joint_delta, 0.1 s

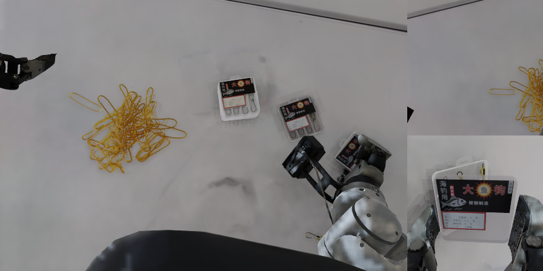R joints -67 -43 34 -109 -94 0 65, 414 -230 40, 65 -11 -75, 68 -36 64, 67. L joints 88 -75 -112 -119 56 -26 -64, 458 340 233, 80 -24 -55, -28 -96 0, 120. Camera 175 6 1032, 23 4 -97, 17 -98 0

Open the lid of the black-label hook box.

R482496474497429540502495
